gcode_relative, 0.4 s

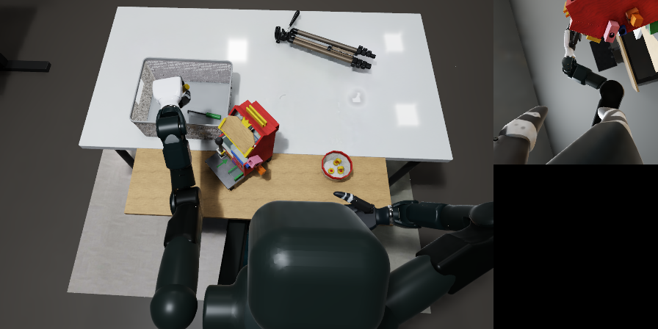R 293 -170 235, 37 90 23, -28 35 -89, 53, tips -27 42 215, -20 110 209, -28 67 143, -46 80 131, -69 90 130. L 647 280 286, 68 -19 -70, 69 50 53, 18, tips 8 74 218, 2 114 213, 16 73 152, 34 84 140, 58 94 142. Camera 22 49 1137, 39 3 -92, 3 -100 -1

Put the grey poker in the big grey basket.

T1 G91 G1 X0.0 Y0.0 Z0.0 A0.0 B0.0 C0.0 S59.6
T2 G91 G1 X7.0 Y14.8 Z-11.9 A-1.2 B3.6 C-0.7 S0.0
